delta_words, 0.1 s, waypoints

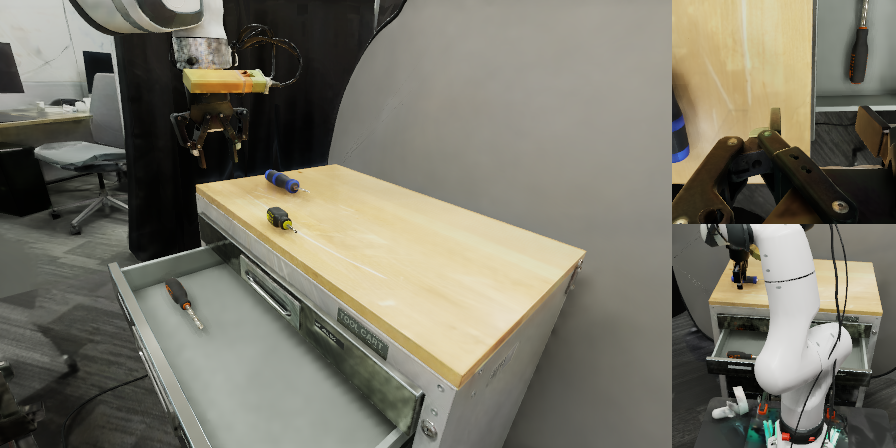R -226 173 663, 5 100 6, -77 8 -64, 62. Camera 265, 3 41 91, 100 -7 0

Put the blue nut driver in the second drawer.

R right 50 away 50 tipnear 1 ccw 2 close 1
